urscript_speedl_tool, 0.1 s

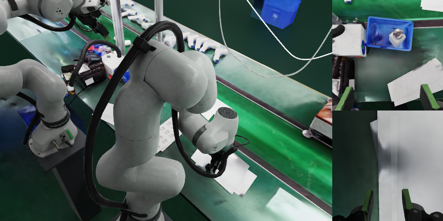R 217 1002 642, 0 100 -4, 71 3 71, 39. L -287 649 1141, 33 89 31, 69 0 -73, 86. Camera 1040, 0 71 71, 100 -1 0

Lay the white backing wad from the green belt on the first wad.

speedl(in_tool([0.099, 0.076, -0.181, 0.02, 0.06, 0.09]), a=5) # right
rq_move(140) # right
speedl(in_tool([0.000, 0.000, 0.000, 0.00, 0.00, 0.00]), a=5) # left
rq_move(0) # left
